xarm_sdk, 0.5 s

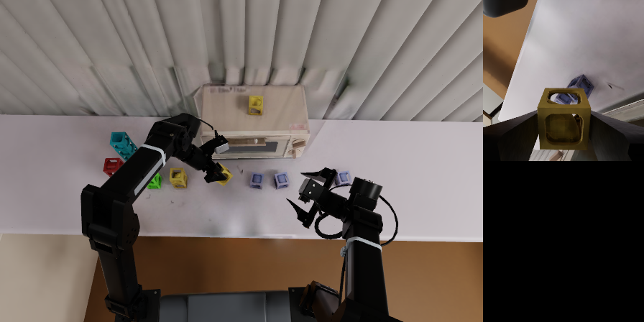R 301 -213 220, 57 66 -49, -82 52 -25, 83. L 365 13 172, -15 -60 -79, 76 44 -48, 44. Camera 56 -47 960, 41 -1 -91, -1 -100 0
right.set_servo_cartesian([301.2, -213.1, 219.7, -152.9, 56.3, -99.1])
right.set_gripper_position(843)
left.set_servo_cartesian([365.4, 12.6, 172.2, -148.6, 23.0, 133.8])
left.set_gripper_position(449)

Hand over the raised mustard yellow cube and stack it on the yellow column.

right.set_servo_cartesian([289.1, -238.8, 220.2, -159.0, 57.1, -111.1])
right.set_gripper_position(849)
left.set_servo_cartesian([376.5, 86.8, 158.4, -165.0, 15.0, 113.3])
left.set_gripper_position(248)
